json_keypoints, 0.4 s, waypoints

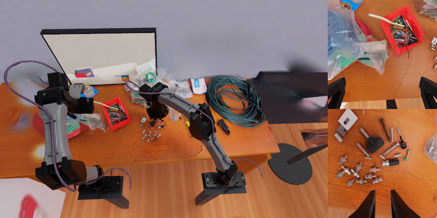R 315 19 110, 0 0 -100, 36 -93 0, 18. L 272 359 297, 44 0 -90, 0 -100 0, 90. Camera -199 16 977, 56 -3 -83, -4 -100 1
{"right": {"points": [315.1, 19.7, 230.3, 307.8, 37.1, 110.3, 321.6, 1.7, 110.3]}, "left": {"points": [219.6, 359.1, 405.2, 272.4, 304.1, 297.5, 272.1, 413.7, 297.3]}}

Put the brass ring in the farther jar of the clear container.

{"right": {"points": [306.0, 37.8, 155.4, 296.4, 53.7, 35.3, 312.8, 19.9, 35.4]}, "left": {"points": [219.5, 359.1, 405.3, 272.3, 304.1, 297.6, 272.0, 413.7, 297.3]}}
